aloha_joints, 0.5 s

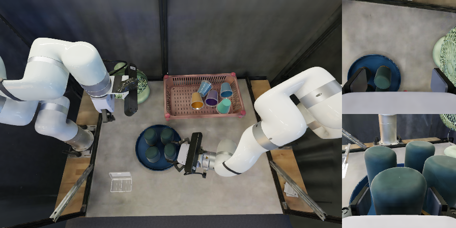R joints 29 29 -7 55 -131 54 164, -97 64 84, 31 91 -28, 95 -32 1, 81. L joints 2 -38 -2 49 4 91 -2, 22 280 328, 7 11 -99, 99 8 8, 89. Camera -278 56 883, 43 -1 -90, -4 -100 -1
[0.027, -0.669, -0.026, 0.862, 0.066, 1.589, -0.027, 1.00, 0.505, 0.498, -0.119, 0.952, -2.293, 0.941, 2.869, 0.91]

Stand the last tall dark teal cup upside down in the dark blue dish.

[0.027, -0.669, -0.026, 0.862, 0.066, 1.589, -0.027, 1.00, 0.533, 0.205, -0.104, 0.812, -2.170, 0.889, 2.683, 0.91]
